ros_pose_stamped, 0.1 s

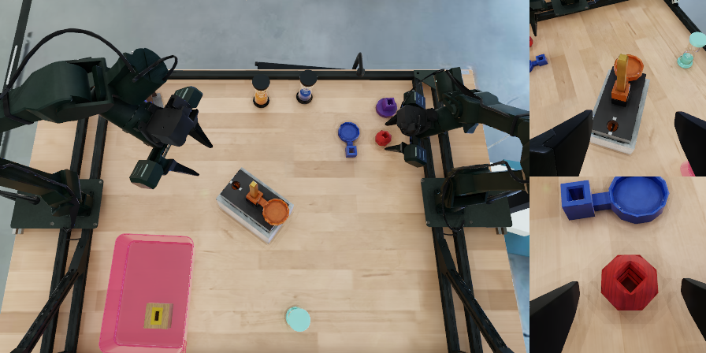R 177 -333 30, 8 61 -79, 99 -11 2, 67. L 15 113 300, -27 -66 -70, -93 37 0, 55. Camera -226 -8 932, 31 0 -95, 0 -100 -1
right_pose: {position: {x: 0.1769, y: -0.3329, z: 0.0295}, orientation: {x: -0.701, y: -0.634, z: -0.248, w: 0.211}}
right_gripper: {position: 0.0670}
left_pose: {position: {x: 0.0151, y: 0.1126, z: 0.2998}, orientation: {x: 0.515, y: -0.764, z: 0.217, w: 0.322}}
left_gripper: {position: 0.0548}

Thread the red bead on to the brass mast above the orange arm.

right_pose: {position: {x: 0.1772, y: -0.3272, z: 0.0210}, orientation: {x: -0.705, y: -0.631, z: -0.245, w: 0.214}}
right_gripper: {position: 0.0674}
left_pose: {position: {x: 0.0150, y: 0.1125, z: 0.2998}, orientation: {x: 0.515, y: -0.764, z: 0.218, w: 0.323}}
left_gripper: {position: 0.0554}
